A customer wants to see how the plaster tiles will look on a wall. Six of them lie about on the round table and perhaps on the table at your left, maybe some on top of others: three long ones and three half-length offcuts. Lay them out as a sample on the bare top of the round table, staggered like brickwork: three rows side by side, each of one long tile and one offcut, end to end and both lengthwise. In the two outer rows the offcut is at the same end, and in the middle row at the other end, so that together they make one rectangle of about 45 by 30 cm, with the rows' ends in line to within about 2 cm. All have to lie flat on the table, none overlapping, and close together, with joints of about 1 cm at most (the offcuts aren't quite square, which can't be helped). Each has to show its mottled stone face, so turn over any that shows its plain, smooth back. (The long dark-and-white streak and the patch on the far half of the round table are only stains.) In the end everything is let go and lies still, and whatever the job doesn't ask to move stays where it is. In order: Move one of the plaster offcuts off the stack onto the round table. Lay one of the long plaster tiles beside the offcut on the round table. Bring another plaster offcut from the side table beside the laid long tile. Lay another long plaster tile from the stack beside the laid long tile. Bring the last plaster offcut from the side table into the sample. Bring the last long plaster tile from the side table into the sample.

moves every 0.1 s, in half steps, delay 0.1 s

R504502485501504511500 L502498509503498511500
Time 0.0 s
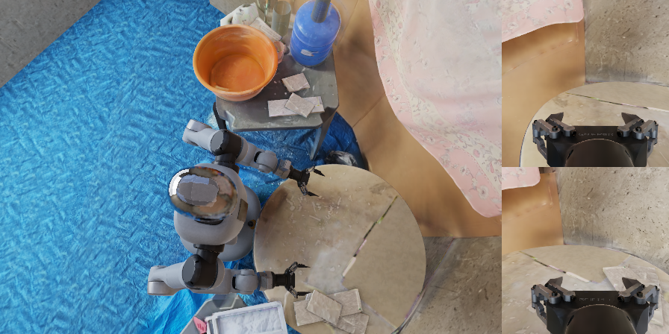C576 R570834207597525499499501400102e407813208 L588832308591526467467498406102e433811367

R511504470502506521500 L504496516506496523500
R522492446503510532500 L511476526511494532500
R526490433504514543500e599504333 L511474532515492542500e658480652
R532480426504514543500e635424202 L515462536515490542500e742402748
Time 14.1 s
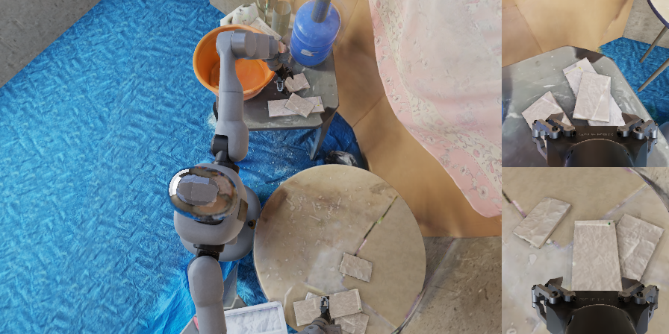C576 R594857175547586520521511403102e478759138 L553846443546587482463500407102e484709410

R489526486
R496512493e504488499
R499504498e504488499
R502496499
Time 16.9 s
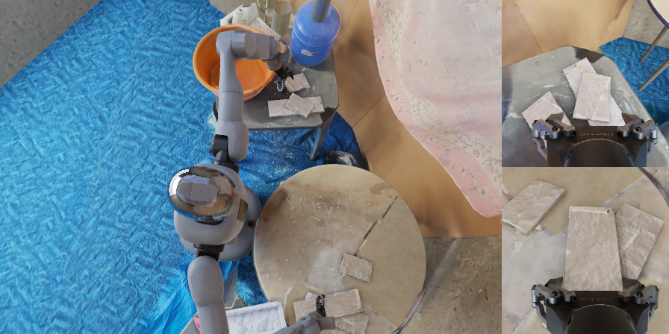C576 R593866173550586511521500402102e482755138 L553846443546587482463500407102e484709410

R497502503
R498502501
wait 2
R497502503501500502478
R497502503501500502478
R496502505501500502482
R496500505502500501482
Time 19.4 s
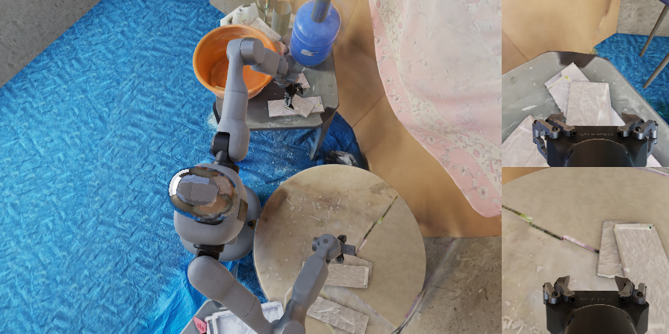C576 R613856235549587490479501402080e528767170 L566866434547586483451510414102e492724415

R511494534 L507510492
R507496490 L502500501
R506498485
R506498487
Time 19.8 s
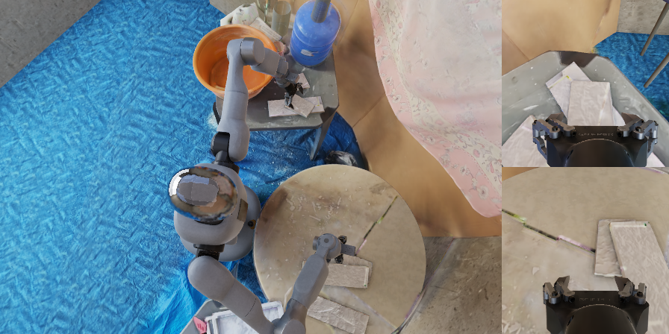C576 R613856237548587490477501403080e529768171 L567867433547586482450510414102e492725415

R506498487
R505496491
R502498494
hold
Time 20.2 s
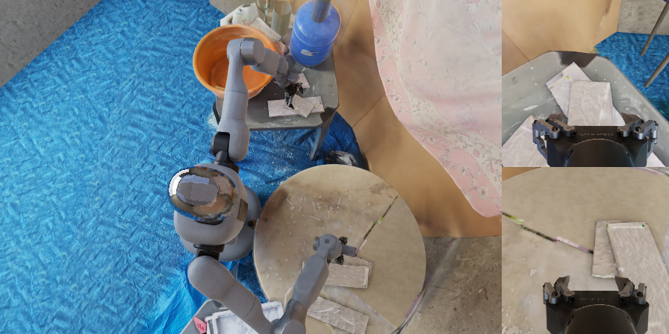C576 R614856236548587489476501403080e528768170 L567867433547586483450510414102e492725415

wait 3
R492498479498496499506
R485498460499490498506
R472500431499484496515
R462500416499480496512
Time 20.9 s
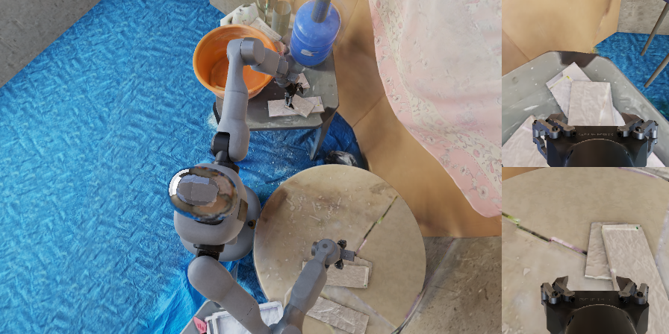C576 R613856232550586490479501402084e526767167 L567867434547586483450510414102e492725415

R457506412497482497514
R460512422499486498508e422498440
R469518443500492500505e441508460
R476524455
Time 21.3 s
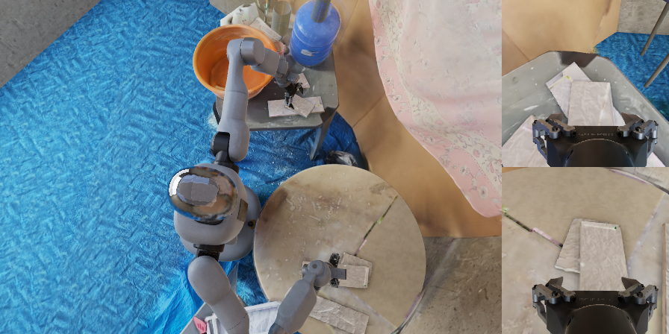C576 R606857214554584495492500400101e510764152 L567867434547586483450510414102e492725415

R486516477
R489512482
R491508495
R494506500
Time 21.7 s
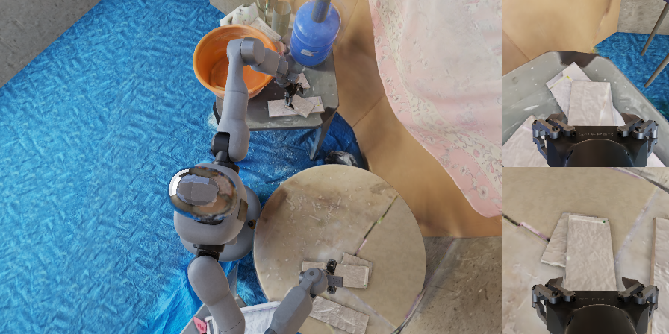C576 R603859208554584496492500400102e505764149 L567867434547586483450510414102e492725415

R495504503
R495504503
R495504503
R497504503
R497502503
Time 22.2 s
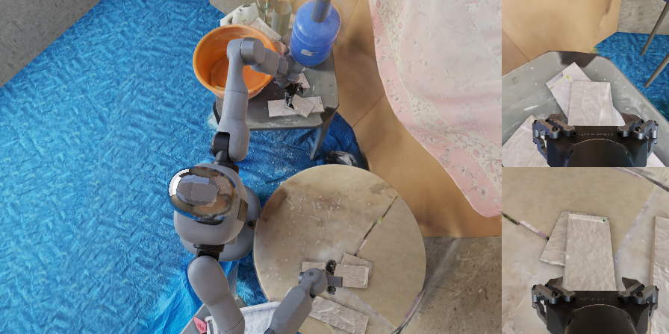C576 R603860208553584496492500400102e505764149 L567867434547586483450510414102e492725415

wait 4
R499506502
R498510506
R498510506
R501510504
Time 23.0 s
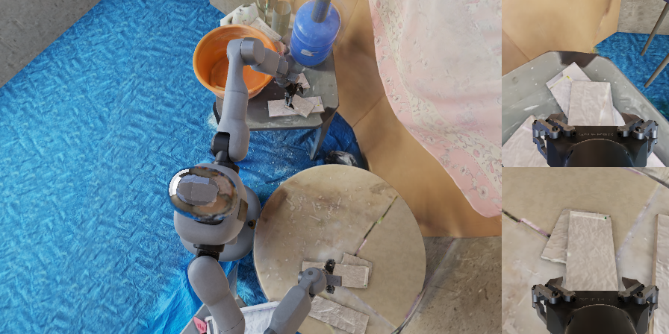C576 R602861209553585496492500400102e505765149 L567867434547586483450510414102e492725415

R501512504502498501500
R498512506
R500512500
R502514499
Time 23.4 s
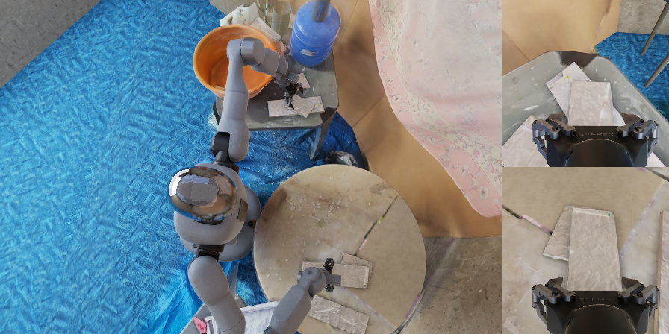C576 R602863210553585497493501400102e505766149 L567867434547586483450510414102e492725415

R502512499
R502508494
R501504488
R501502488
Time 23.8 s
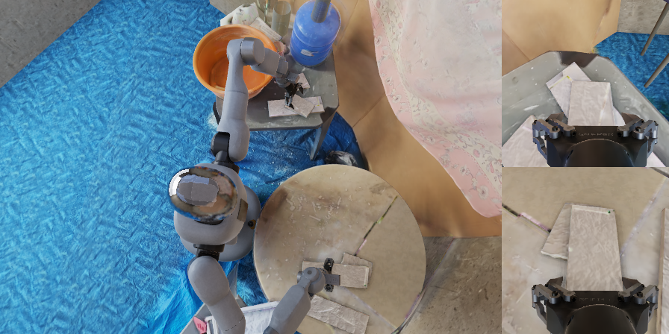C576 R602865210553585498494501400102e505766150 L567867434547586483450510414102e492725415

R501504490506502500500
R502506499513500500500
R504510495513502500500
R506510495511502499500
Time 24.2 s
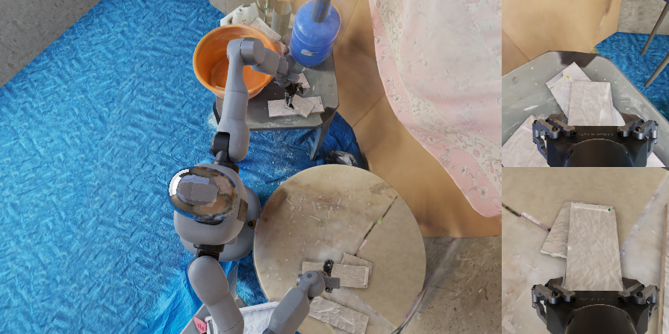C576 R601866210553585503494507400103e503766148 L567867434547586483450510414102e492725415

R500500500500500500500
R500500500
hold
R504498499
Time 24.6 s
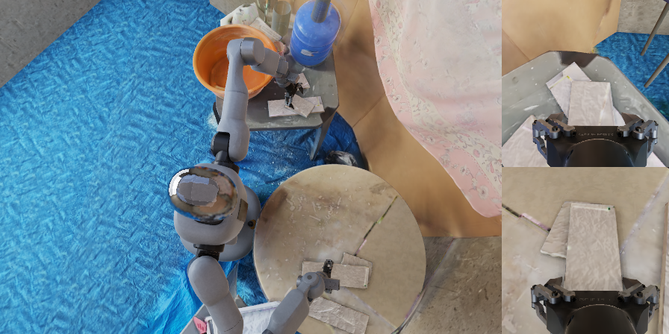C576 R601866209552585503494508400103e502766148 L567867434547586483450510414102e492725415

R504498499
R509498498502502499500
R511498497505502497500
R511502497507502498500
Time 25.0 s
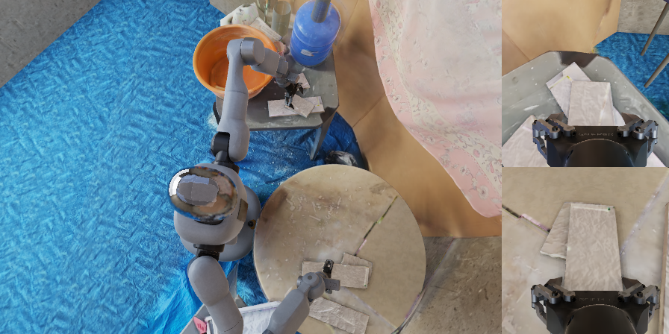C576 R602866209553585504494509401103e502767148 L567867434547586483450510414102e492725415

R507508498507502498500
R503506497
hold
hold
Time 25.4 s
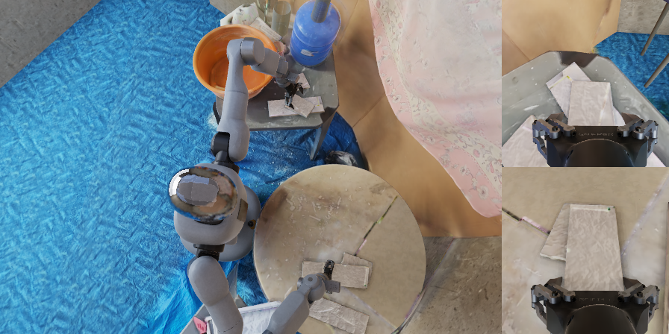C576 R603868209554584507493512401103e502767148 L567867434547586483450510414102e492725415

hold
hold
R502500499498502499477
R500500500498502501477
R499500502499500502482
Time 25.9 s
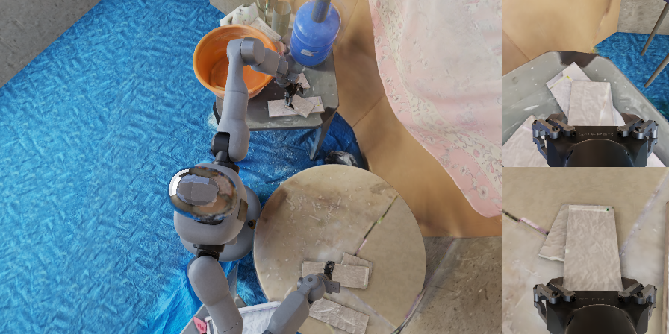C576 R603867209554584506493512401099e502767148 L567867434547586483450510414102e492725415

R499500502500500500482
R499488502500500500482 L502506501
R499476502 L504512499
R510462517498504499490 L507520496
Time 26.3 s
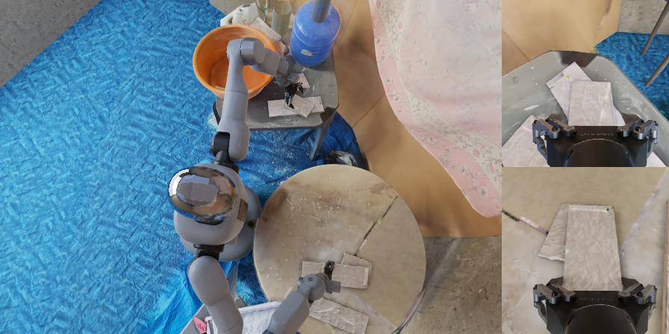C576 R603867209553584506492511401099e502767148 L567867434547586483450510414102e492725415

R523450534496510499490 L509524496
R537452567496514499490 L507522496
R542458583494518500490 L507518498502500501500
R544474592494516500490 L504512499
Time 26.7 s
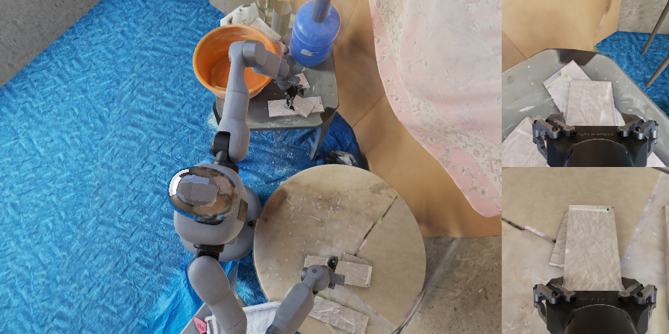C576 R605861216551586497483507402099e509768153 L569872433547586483450510414102e493729416

R550482594496514501490e576540581 L505508497
R548492591496514501490e570544589 L502504501
R545500595498514501490
R541506593498512501490
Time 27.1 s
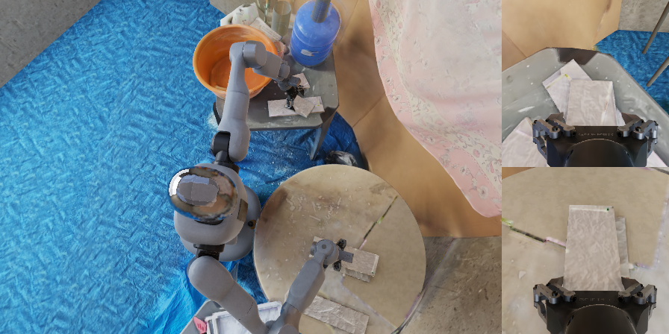C576 R614859233549586488472503404099e525774169 L569873433547587483450511414102e494730416

R543504588496512501490
R532512561498508499490
R523516542
R514518517
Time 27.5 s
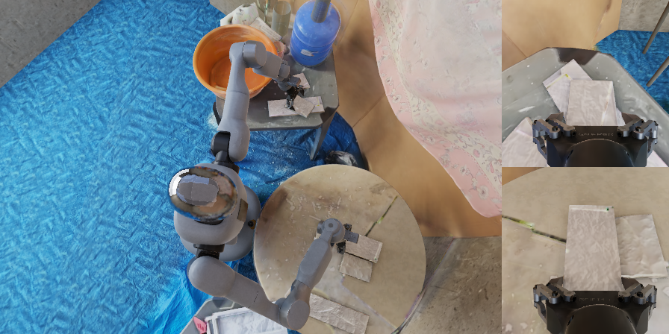C576 R620862248548586484466501406099e534778186 L569873433547587484450511414102e494730416

R509512513
R504504507
R503498503e507490506
R503496503e507488504
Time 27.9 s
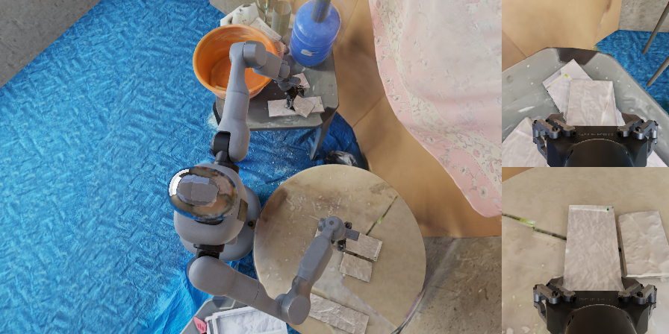C576 R621865250548587484466501406099e535779189 L569873433547587483450511414102e494730416

R506492502
R506492502
R504492501
R504494501
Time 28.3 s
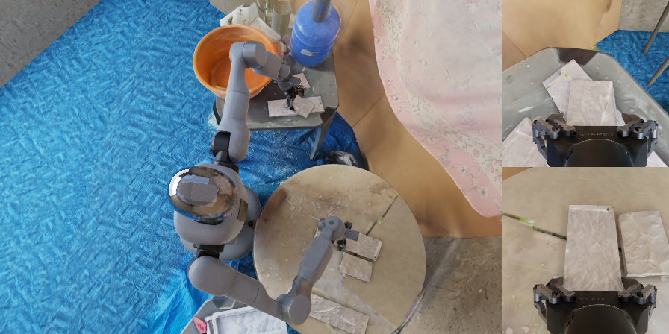C576 R621865250548586484466501406099e536778189 L569873433547587483450511414102e494730416

R504496501
R501498502
hold
hold
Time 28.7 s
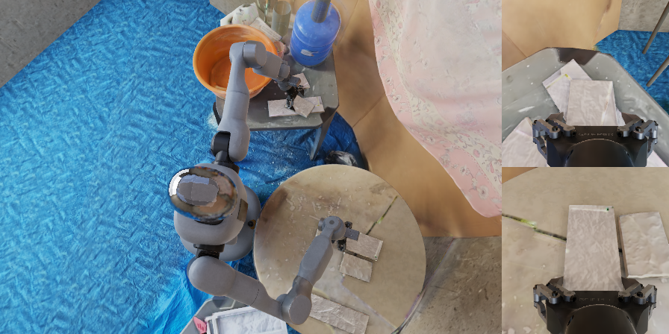C576 R621864251548586484466501406099e536778189 L569873433547587483450511414102e494730416

hold
R499504498
R497510497498500501490
R497516497
R494520498
R494520500
R496520501
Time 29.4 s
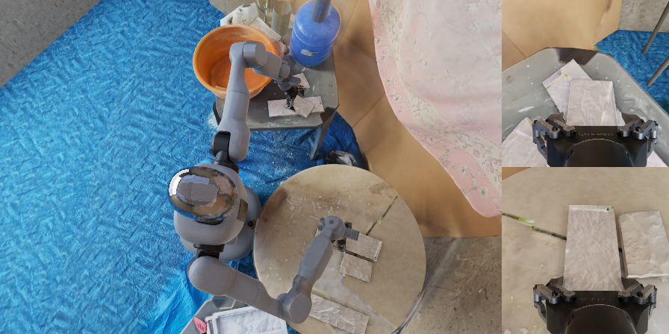C576 R621866250548586483466500406099e536779190 L569873433547587483450511414102e494730416

R498518501
R496520499
R496514499500500500514
R496510499e502494501
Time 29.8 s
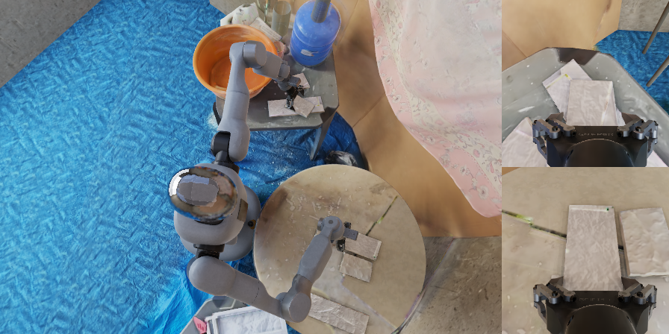C576 R621869250548586483466500406099e536780190 L569873433547587483450511414102e494730416

R498506501e504492501
R496504501
R494506500
R494508498
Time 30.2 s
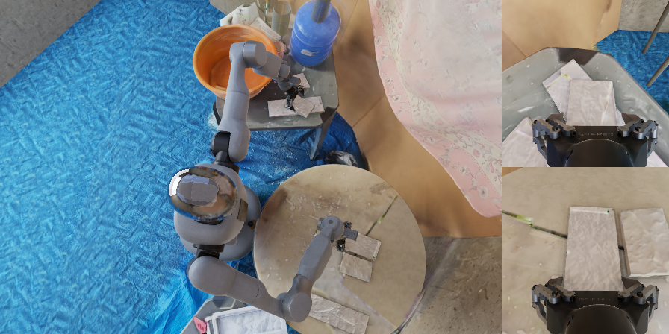C576 R622869250548586483466501406102e536779190 L569873433547587483450511414102e494730416

R494508498
R499502498492500506500
R504494495483500508500
R511486497479500506500
R510490493486500504500
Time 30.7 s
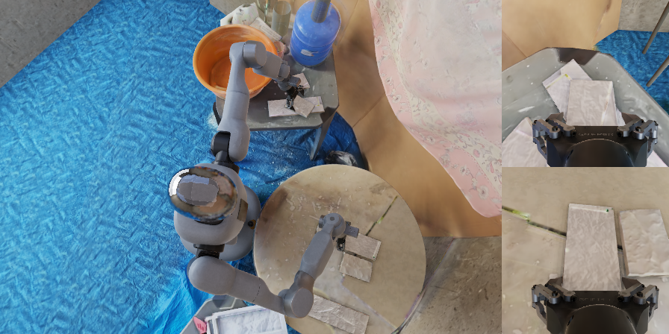C576 R621869250545586477466492406102e538778194 L569873433547587483450511414102e494730416

R510492486491500502500
R508494479493502502500
R503496482
R500496477
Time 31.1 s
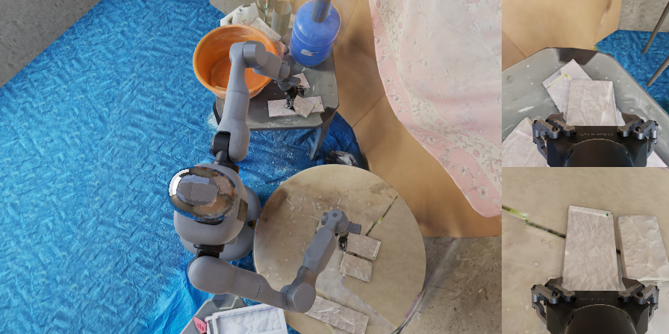C576 R622868249543586472467487407102e540776198 L569873433547587483450511414102e494730416

R499498475e503480484
R498498472e501478482
R499498475
R502496486
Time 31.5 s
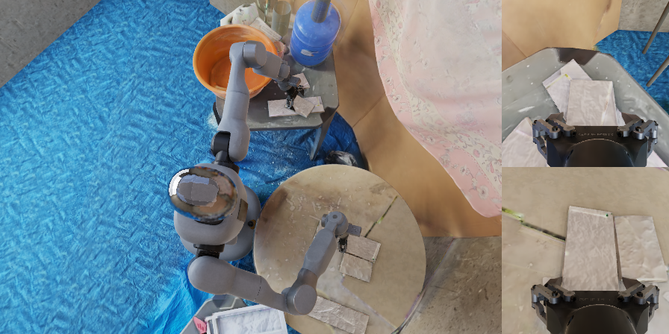C576 R622868246543586472467486407103e540774196 L569873433547587483450511414102e494730416

R505496497
R504496499
R504496499
hold
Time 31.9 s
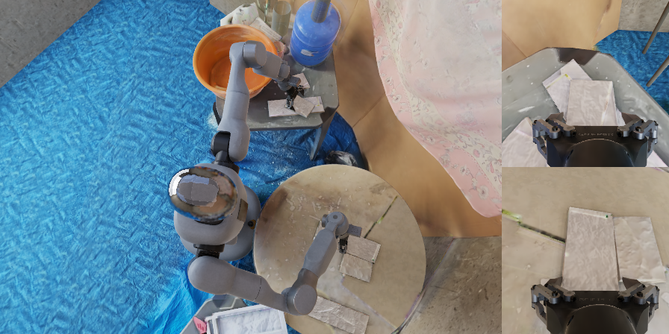C576 R622867246543586471466486407103e540774196 L569873433547587483450511414102e494730416

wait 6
L498506499
L498512499
L498510499
L499510504
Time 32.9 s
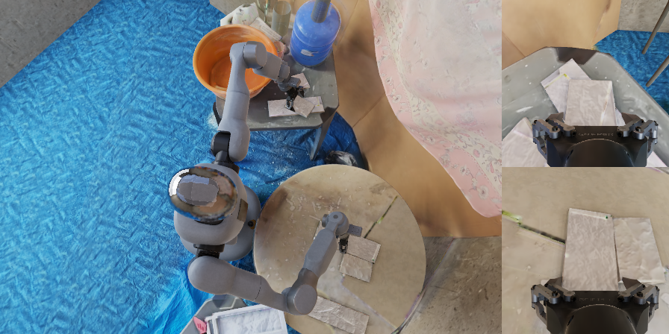C576 R622867246543586471466486407103e541774196 L569874432547587483450510414102e494731416

L499512504
L497516503
L497516503
L499512504
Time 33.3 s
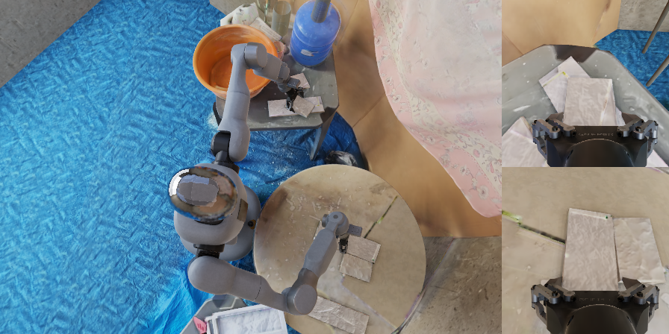C576 R622867246543586471466486407103e541774196 L569877432547586483450510414102e495733416

L502506509
L504502514
L504500514
L505502506495500503500
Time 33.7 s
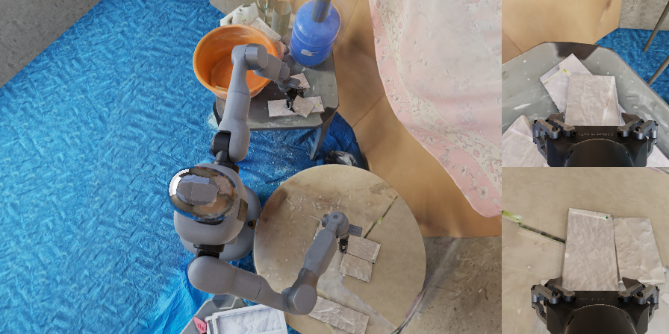C576 R622867246543586471466486407103e541774196 L569878434547587483450511414102e495735417

L504504501488500505500
L503508503488500505500
L502510507490498505500
L503508505495498503500
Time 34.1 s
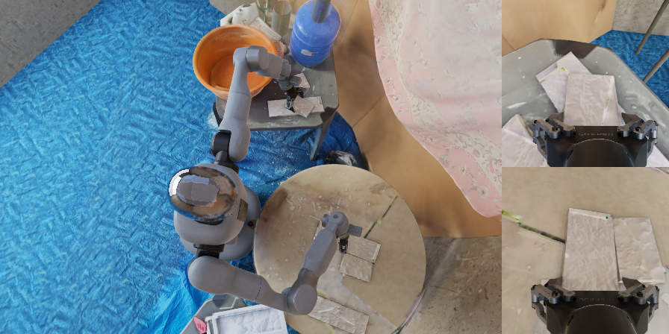C576 R622867246543586471466486407103e541774196 L569880433544587476449502414102e496738417

L505506506
L500500500
L500500500500500500500
hold
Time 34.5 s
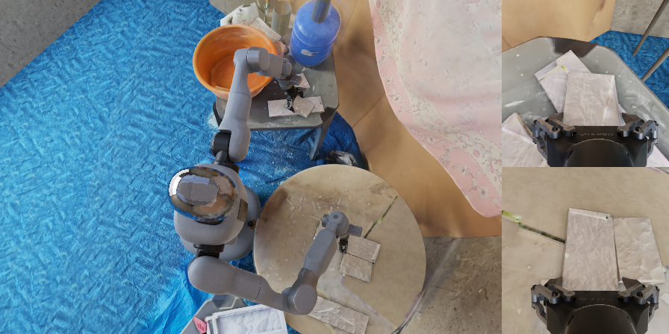C576 R622867246543586471466486407103e541774196 L569880433543587475449500414102e497740417

hold
hold
R500478500 L503498503500498500474
R500458500 L505496506502498501474
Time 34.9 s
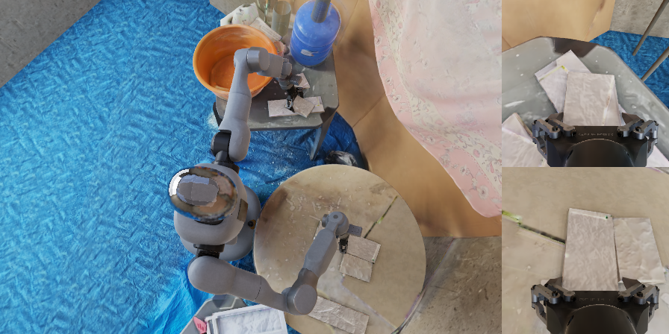C576 R622867246543586471466485407103e540773196 L569880433543587475449500414100e497740417

R497440482502498499500 L507498506502498501479
R492436462505500497500 L505498504502500499481
R482458420507500496500 L506478500501500498481
R475482395510500495500e446472386 L507456498501498498481
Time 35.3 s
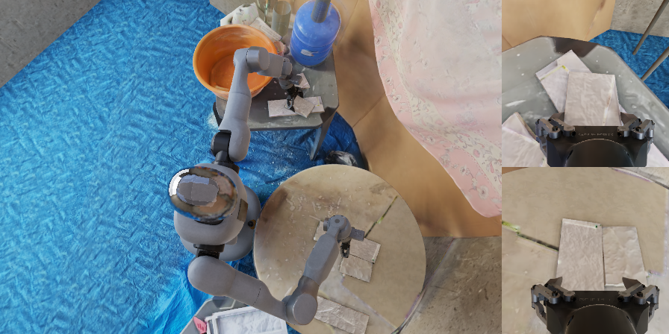C576 R621856240544586473466487407103e538768187 L569879434542587475449500414096e496738417

R467498371509502496500e428478377 L522438469
R464498373509500496500 L534434439
R464498373512500495500 L549442398
R464498373512502495500 L553450384498500499490
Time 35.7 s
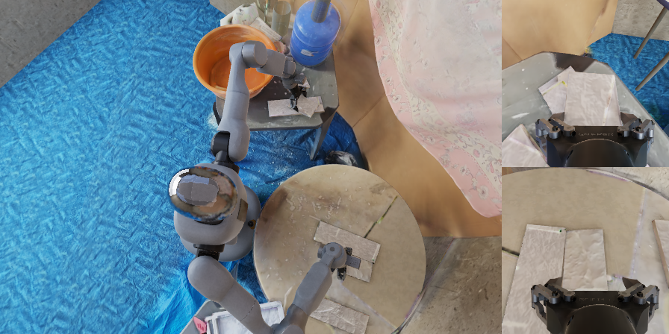C576 R615855216546586479466495406103e525764165 L573868428543588477451501413096e493730416

R465500371511502497500 L556452373
R464500373509500496500e389500424 L556450373496500499490
R465498369509502496500e386504433 L554450378
R462502374512502495500 L554450378499500498490
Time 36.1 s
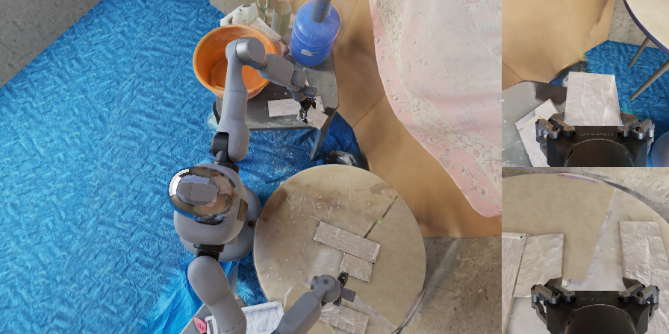C576 R609855191549586485466503406103e505762149 L584860405542588478452501412096e490725415

R468506376510502495500 L556454379
R466514382509502498500 L555458376497500497490
R477530416504504499500 L556474373
R483544445 L555486375498500499490
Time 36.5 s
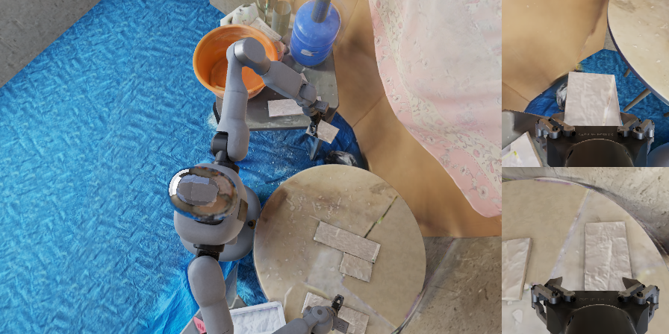C576 R604856169551585491466511406103e488760141 L594852383543587478454501411096e491730416

R489544480 L556494373498498499490
R492534483 L560494374
R498516493 L559496376
R496508499 L559496376497500497490
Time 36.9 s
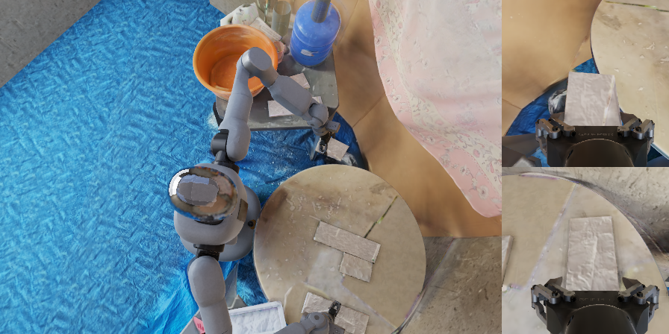C576 R602863163551586490465510407103e486761140 L605853359543588479455501411096e500746416

L560494380497498497490
L559498384
L560500382502498501490
L558502386
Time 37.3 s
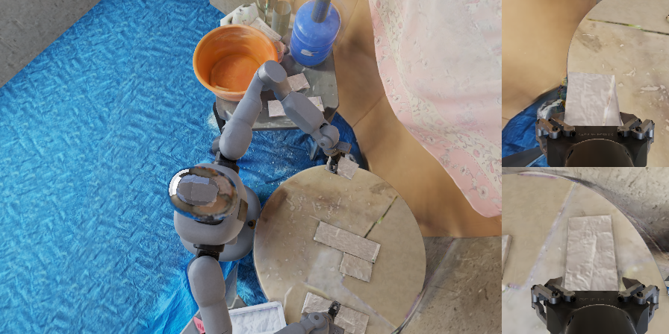C576 R602863163551586490465510407103e486761140 L616853335544587478456500410096e517758409

L560500388
L561502393501496498490
L561502391
L560500388
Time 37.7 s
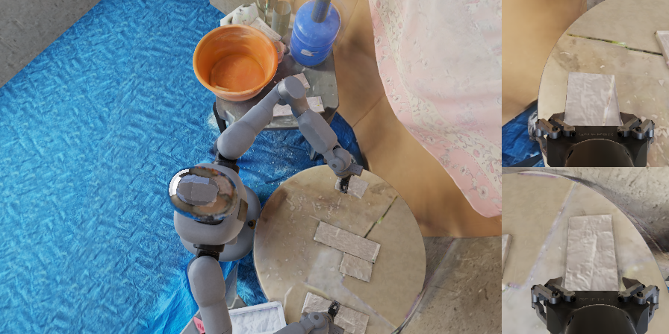C576 R602864163551586491465511407103e486762140 L627854311544587480457501410096e537764395

L564498389499496498490e581502407
L563500391e579490400
L564500394501496498490
L564502396
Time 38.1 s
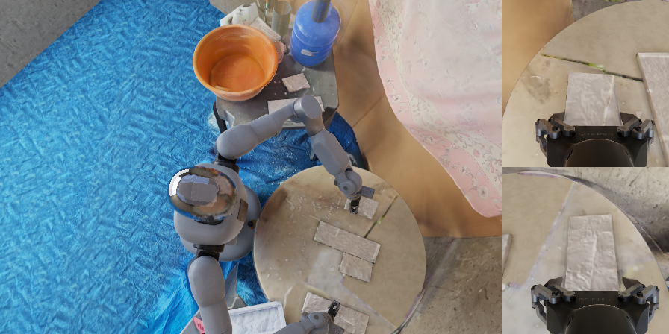C576 R602864163551586491465511407103e486762140 L638855287545587480458500409096e552766376

L561512405500494500490
L556518416e542492391
L539534453e526488424
Re504490499 L528542481
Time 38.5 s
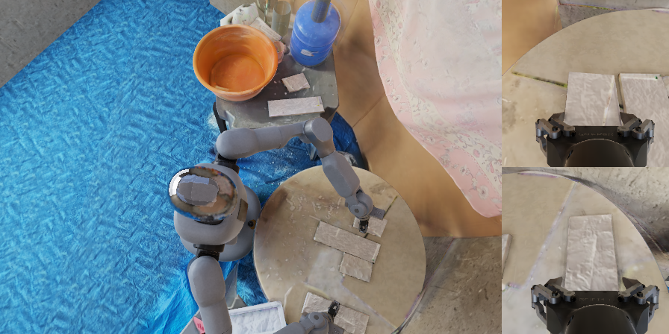C576 R602864163551586491465511407103e486761140 L647858266545587480460499408096e561768355

Re504488499 L518542503
L509530496
R503498503 L507510498e506486487
R503498503 L504502499e506482493
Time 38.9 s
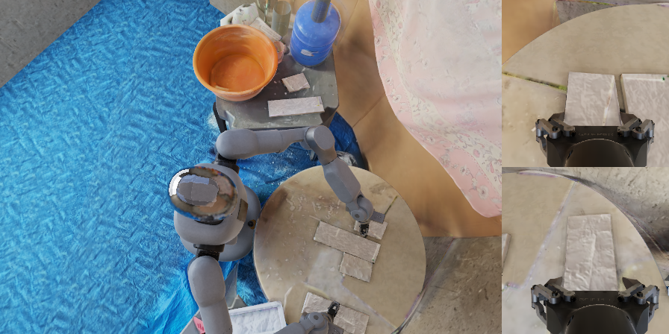C576 R601864163551586490465510407103e487760140 L650865265545587481461500408096e563769349

L506494502
L504494499
L502496499
L502496499
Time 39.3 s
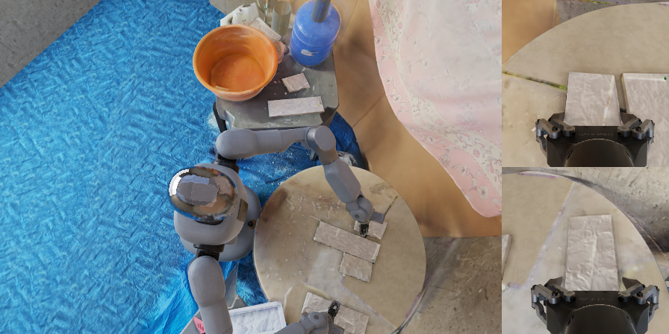C576 R602864163551586491465511407103e487760140 L650866265545587481461500408096e563767349

hold
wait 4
L502502494500502500490
L503504490500504500490
L502508492
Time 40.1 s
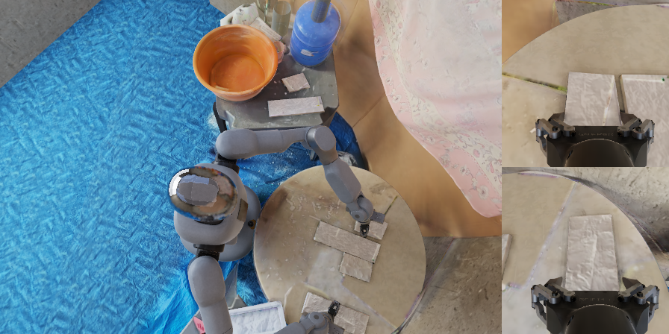C576 R602864163551586491465511407103e487760140 L650866264545587480460500408096e564766348

L503512497e507480483
L501516498e509478484
L503514503
L503514503
